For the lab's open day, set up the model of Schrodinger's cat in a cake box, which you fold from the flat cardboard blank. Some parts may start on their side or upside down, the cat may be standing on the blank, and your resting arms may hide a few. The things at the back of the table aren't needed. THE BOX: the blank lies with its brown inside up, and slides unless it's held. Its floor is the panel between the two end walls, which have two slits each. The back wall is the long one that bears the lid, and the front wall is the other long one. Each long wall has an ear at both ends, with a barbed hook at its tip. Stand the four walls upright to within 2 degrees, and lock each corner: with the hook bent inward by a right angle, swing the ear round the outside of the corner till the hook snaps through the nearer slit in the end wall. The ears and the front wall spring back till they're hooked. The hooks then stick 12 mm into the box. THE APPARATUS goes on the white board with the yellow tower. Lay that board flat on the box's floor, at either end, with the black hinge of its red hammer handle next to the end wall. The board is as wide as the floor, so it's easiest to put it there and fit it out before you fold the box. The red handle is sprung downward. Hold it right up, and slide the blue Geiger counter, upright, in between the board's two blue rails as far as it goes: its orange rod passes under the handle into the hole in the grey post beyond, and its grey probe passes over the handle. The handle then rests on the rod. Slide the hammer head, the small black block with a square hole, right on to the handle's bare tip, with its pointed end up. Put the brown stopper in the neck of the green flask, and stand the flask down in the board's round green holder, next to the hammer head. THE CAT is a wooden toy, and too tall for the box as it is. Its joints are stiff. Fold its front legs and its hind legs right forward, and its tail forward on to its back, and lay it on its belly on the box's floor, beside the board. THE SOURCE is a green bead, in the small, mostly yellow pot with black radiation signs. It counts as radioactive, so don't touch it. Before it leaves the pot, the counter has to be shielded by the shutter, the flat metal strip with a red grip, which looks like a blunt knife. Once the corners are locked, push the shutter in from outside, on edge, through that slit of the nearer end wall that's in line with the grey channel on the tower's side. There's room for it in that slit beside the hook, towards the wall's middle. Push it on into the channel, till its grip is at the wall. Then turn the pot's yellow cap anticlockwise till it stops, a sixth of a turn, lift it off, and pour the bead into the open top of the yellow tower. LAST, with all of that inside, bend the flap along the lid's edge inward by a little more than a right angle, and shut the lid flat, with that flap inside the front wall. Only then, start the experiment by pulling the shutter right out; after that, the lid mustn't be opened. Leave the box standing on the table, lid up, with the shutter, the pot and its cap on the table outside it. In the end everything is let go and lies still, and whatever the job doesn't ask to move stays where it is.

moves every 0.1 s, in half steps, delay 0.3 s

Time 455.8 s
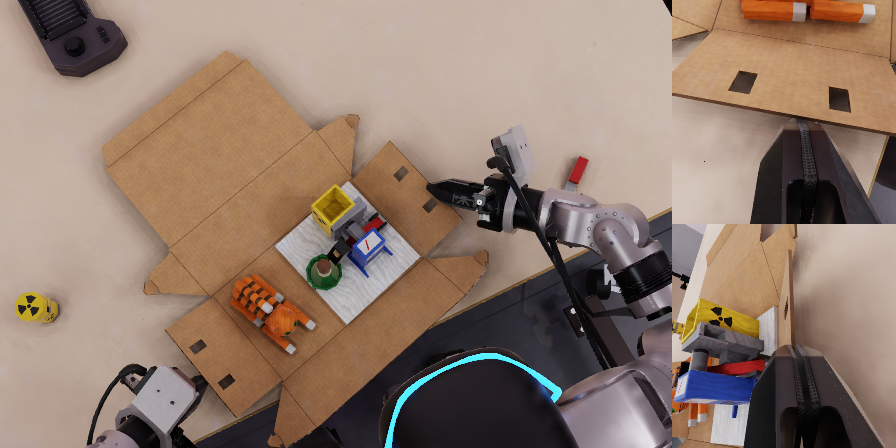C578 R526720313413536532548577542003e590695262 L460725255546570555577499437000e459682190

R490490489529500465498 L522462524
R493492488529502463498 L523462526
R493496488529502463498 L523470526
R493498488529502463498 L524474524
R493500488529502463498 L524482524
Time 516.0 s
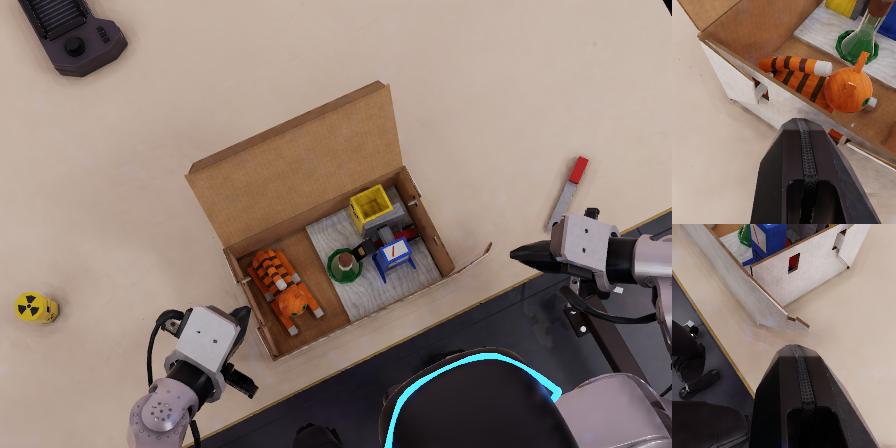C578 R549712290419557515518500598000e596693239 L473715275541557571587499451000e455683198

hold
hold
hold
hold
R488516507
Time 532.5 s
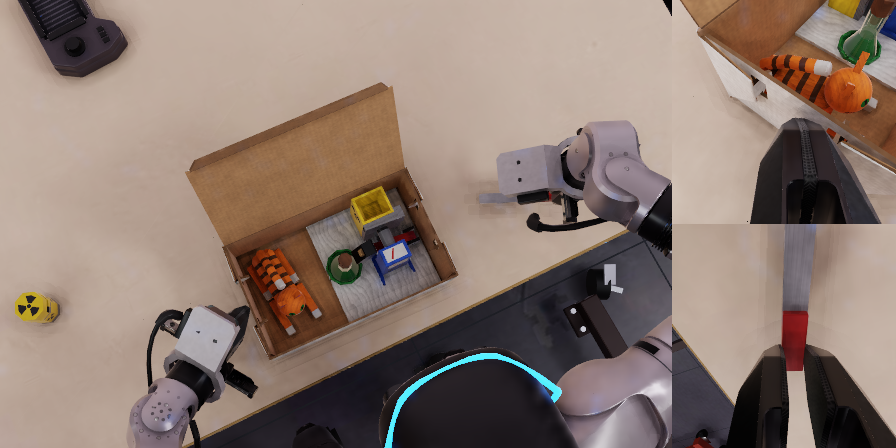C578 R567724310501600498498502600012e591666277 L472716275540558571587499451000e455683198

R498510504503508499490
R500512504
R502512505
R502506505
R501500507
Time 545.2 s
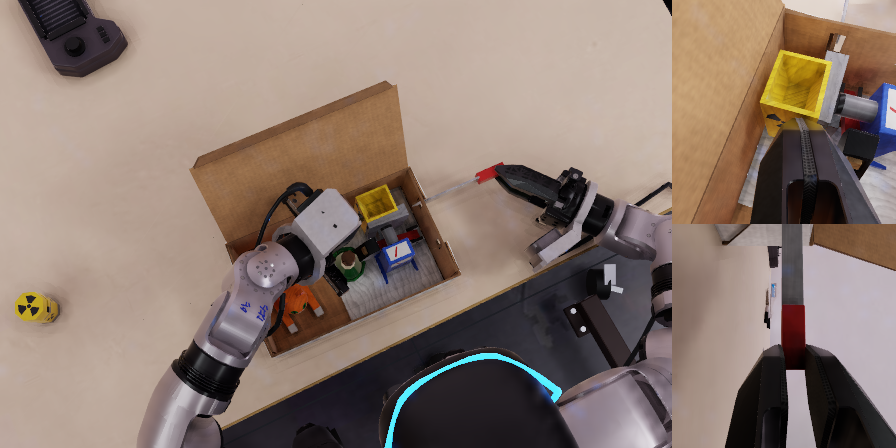C578 R546716317410504544497400504013e590696260 L506713302562559552564501423000e459689239

R472496489
R467498489
R464496488
R464498488
R463498485
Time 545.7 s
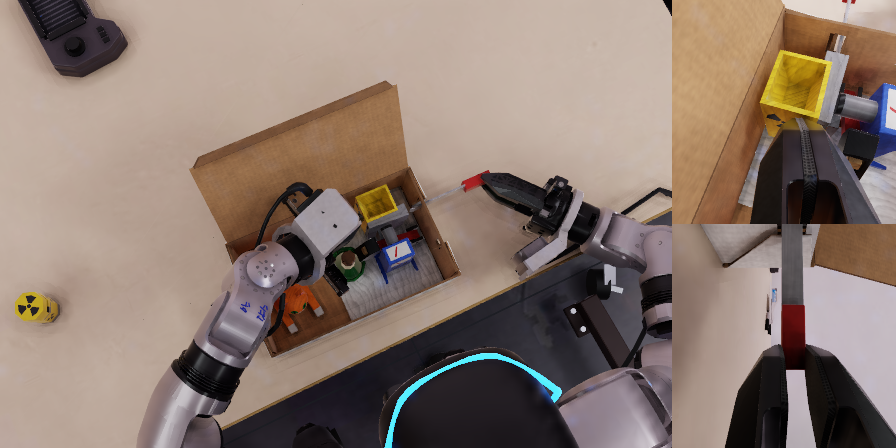C578 R541716314410504544498400505013e589699256 L506713302562559552564501423000e459689239

R465498486
R472498489
R476498491
R477500492
R477500492
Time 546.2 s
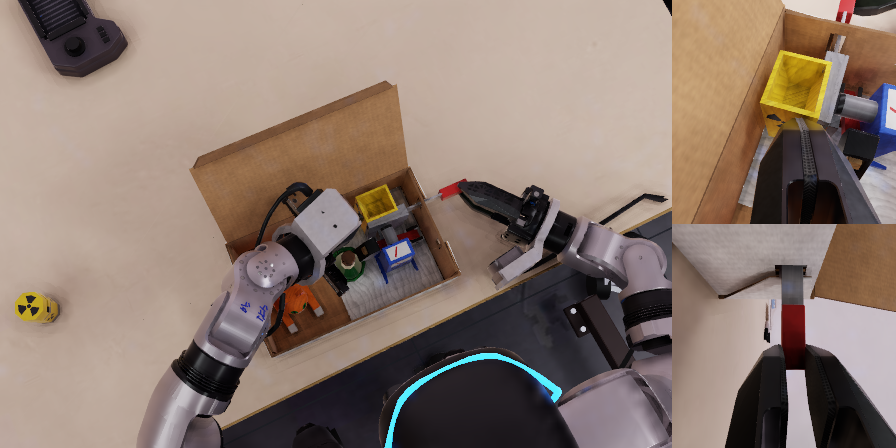C578 R534716311410504544497400504013e587701253 L506713302562558552564501423000e459689239

R484500492
R484498492
R482498492
R480500491
R486500493
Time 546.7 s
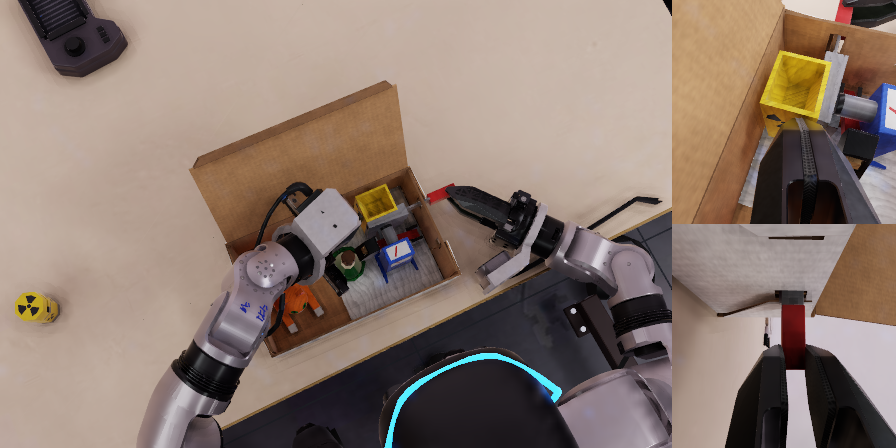C578 R531715310410504544497400504013e586703251 L506713302562558552564501423000e459689239

R487500494
R491500496
R491500496
R492498494
R492500494
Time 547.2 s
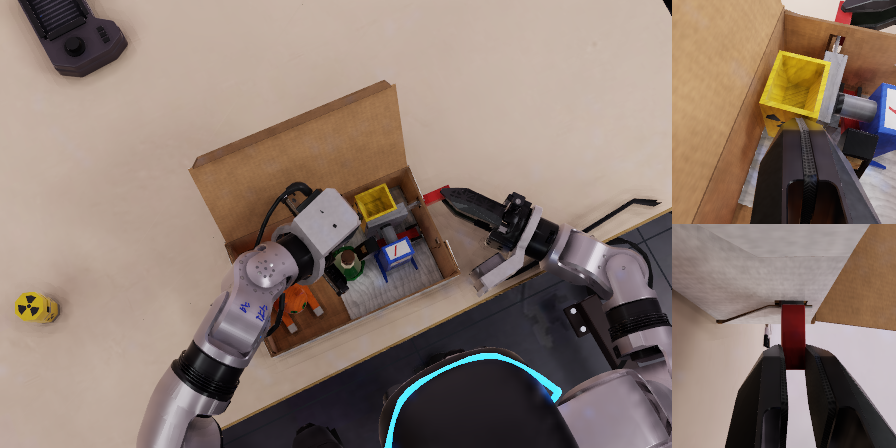C578 R530716310411504545497400504013e585703250 L505713302562558552564501423000e459689239

R492498494
R494500495
R494500495
R495500496
R497500496
R497500496
R497500496500500500514
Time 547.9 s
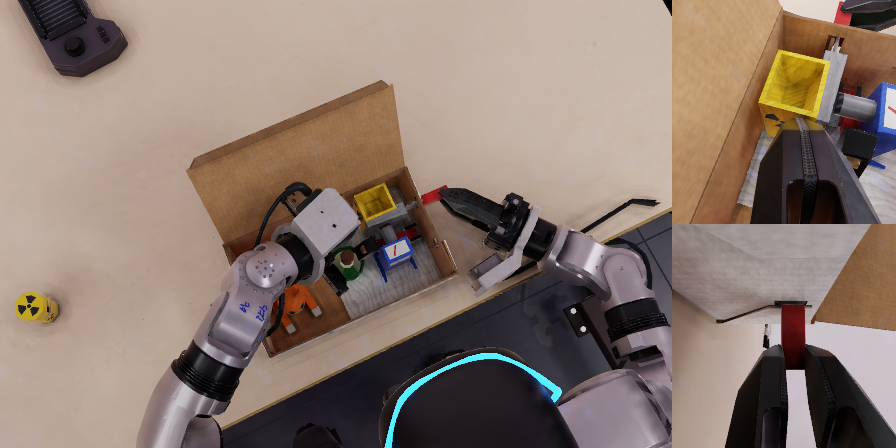C578 R529715310411504545497400504013e585703250 L505713302562559552564501423000e459689239

R499500497500500500512
R500500500501500498509
R510504511500506496500
R510504511500506496500
R509502509
R506500505
R504500502
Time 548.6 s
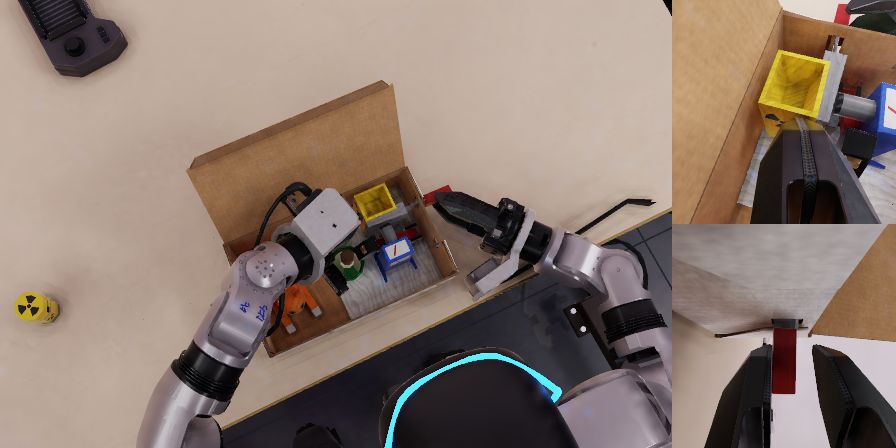C578 R527715308410504543498400504024e585704250 L505713302562559552564501423000e459689239

hold
hold
hold
hold
hold
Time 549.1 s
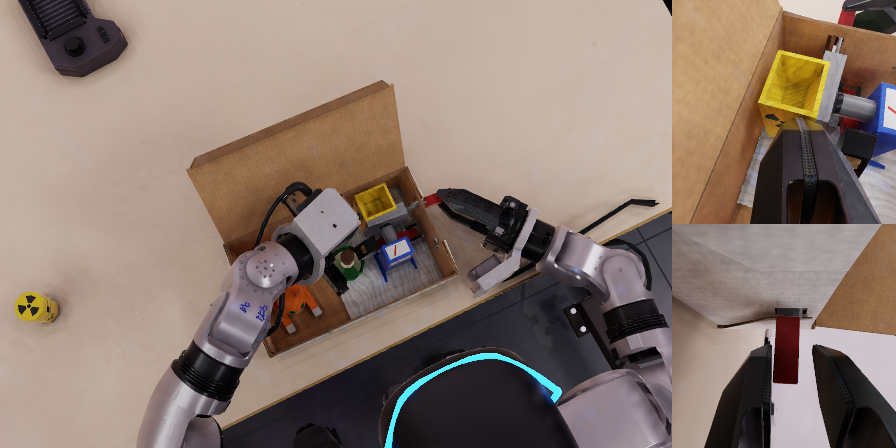C578 R528715309411505544497400504024e586703250 L505713302562559552564501423000e459688238

R526498486 L487478494
R554498474501498503500 L475456488
R543494478 L478460490
R530488492495500506500 L465472475498490499514
R525488498487504505500 L454482457497482501510
R530484501481506507500 L443480447497476501506
R525480507479506508500 L441480451497476501511
R521474512476506509500 L435480454497474501511
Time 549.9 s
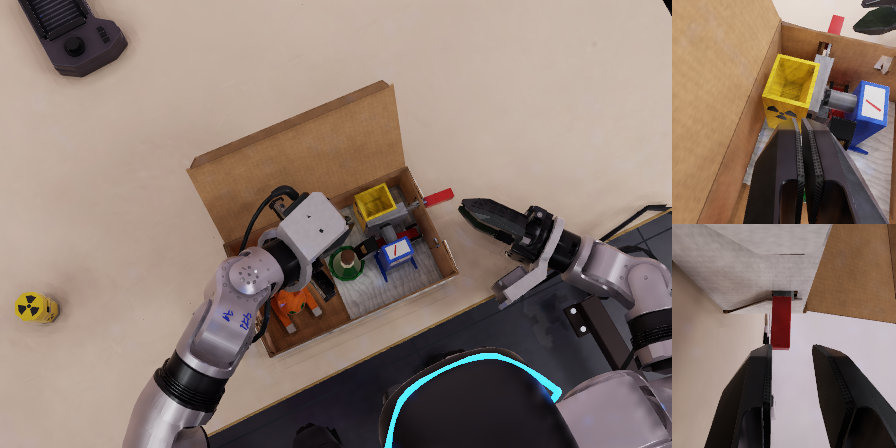C578 R536715306411504544498400506024e590700247 L501707298562559552565500424008e456686235

R518474513473508510500 L430484456498474504506
R513482510481506507500 L454486472499482502500
R513482510481506509500 L449488476501482503512
R515482511477506507500 L438490471499478502512
R518478513473508510500 L420494463496472503506
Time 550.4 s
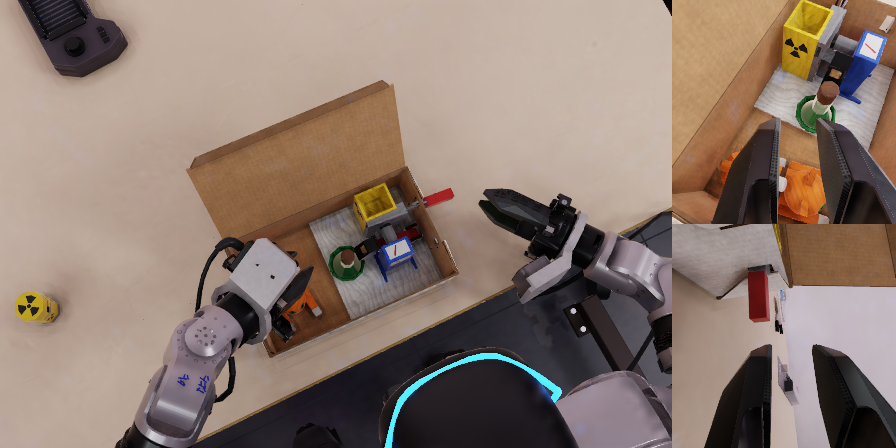C578 R541710307412508548503403523024e594696247 L488705287552561560577498436021e451683220

R513484510481506507500 L448488480501482503500
R513484510481506507500 L446486484501482503512
R516484512477508507500 L433490478498478504512
R519478516473508510500 L415496469496472505507
R515484511481506507500 L439490485500480504500
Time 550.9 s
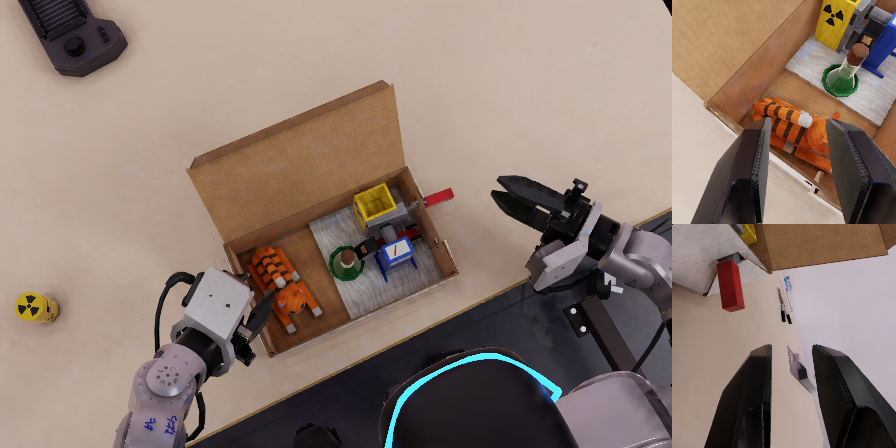C578 R544706310414512550509408537024e597692247 L476704280542562566586497449035e451679208

R515484511481506507500 L437490488500480504512
R518482513480508506500 L424496482497476505512
R522474519476510509500 L408502475496472505506
R517480515484508506500 L432496486497480505500
R517480515483508508500 L433496488497480505509
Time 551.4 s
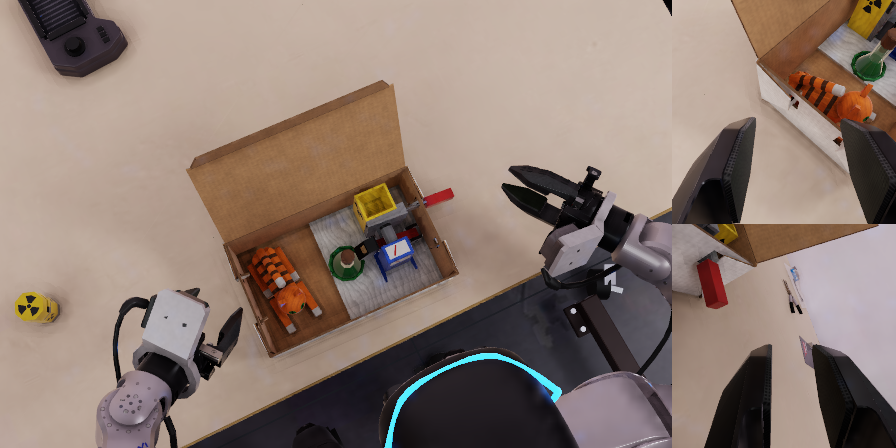C578 R547703311415516551515416552024e600687248 L464703275532564570592496462053e452676201

R519478516480508506500 L423502486495478506509
R523474517475510506500 L406508480493472506505
R517480515484508506500 L432504486495480506500
R517478515484508506500 L432506486494480504500
R521478516481508507500 L423508486494478504500
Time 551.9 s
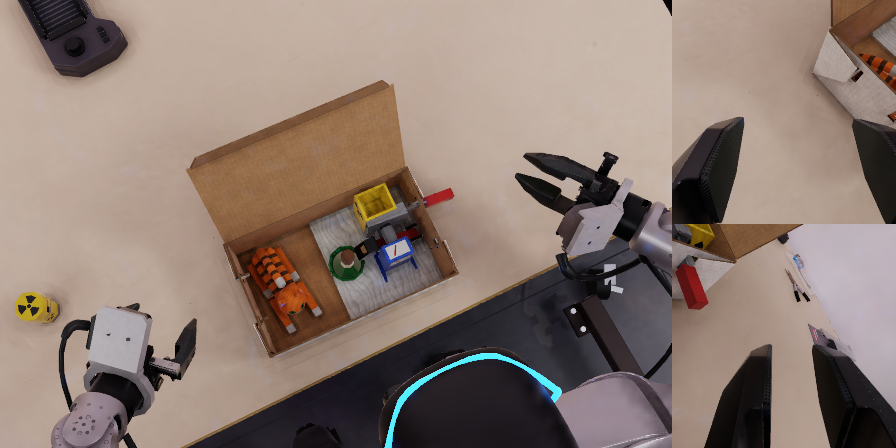C578 R550699314417521552521426564024e602681249 L449704272520565573597496477064e453674197

R524472520477510507500 L406510485493472506500
R518478517486508507500 L433510487493480506500
R512486512494504504500 L432510490491480505500
R508494506 L425512491492478503500
R510496507 L412514490492476503500
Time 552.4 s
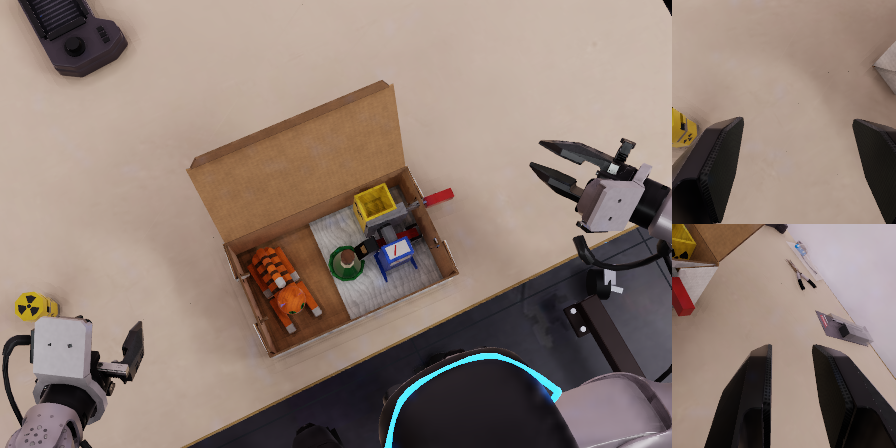C578 R554695316418526552528439574024e603676249 L435705270508567574600497492064e452674199

R508496506 L432518484490482502500
R508496506 L442516486489484504500
R506498505 L448514489491486505500
R505498504 L449512492493486506500
R502500501 L455516488492486503500
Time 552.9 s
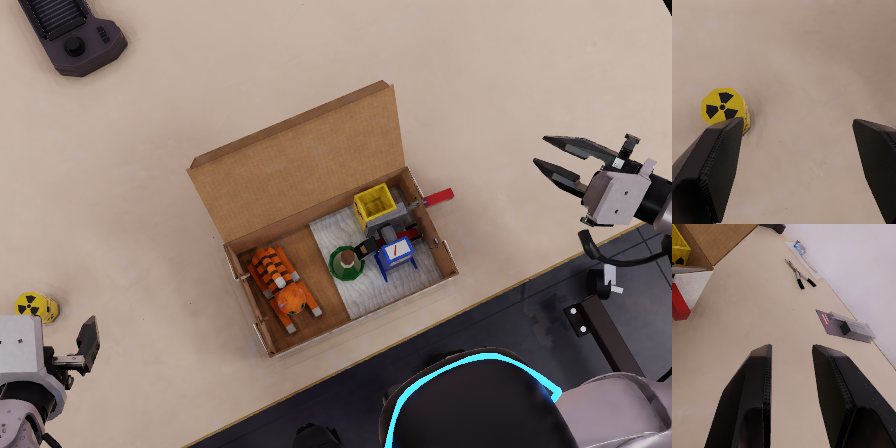C578 R554694317418526551529441575024e604675250 L422707271499568573600497504064e450673204

L463512489493488501500
L467508489493490501500
L470508488495492502500
L471508486494492504500
L472506489494492504500
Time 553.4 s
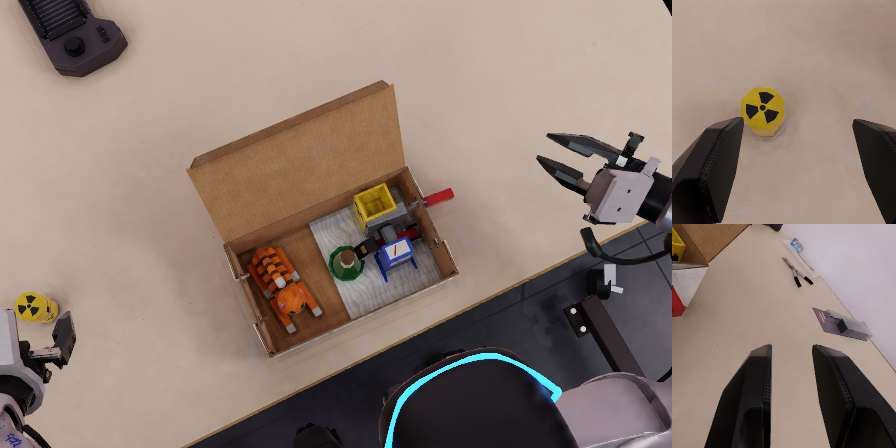C578 R555694317419526552530441575024e604675250 L414708272494569572599498511064e449674209

L474504490495492502500
L479504488495492502500
L484504486495494502500
L488500488496496503500
L490500489
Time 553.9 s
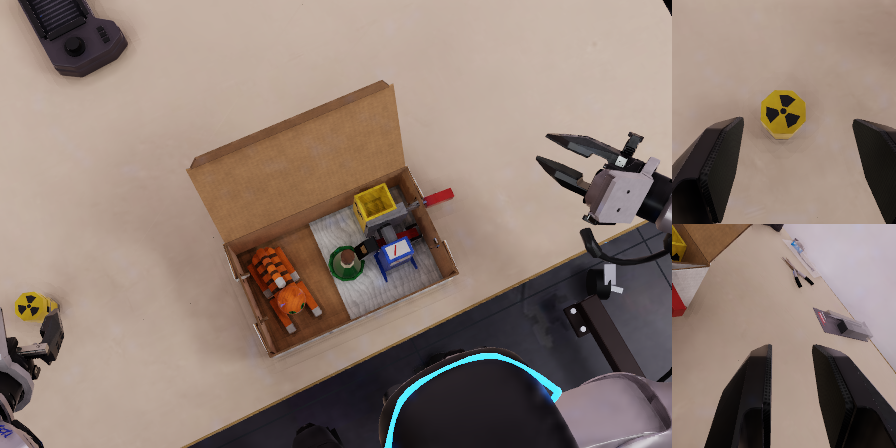C578 R555694317419526552529440575024e604675250 L410709272491570571599498514064e449674212

L489498490
L491498491
L491498491
L494500493
L495500496
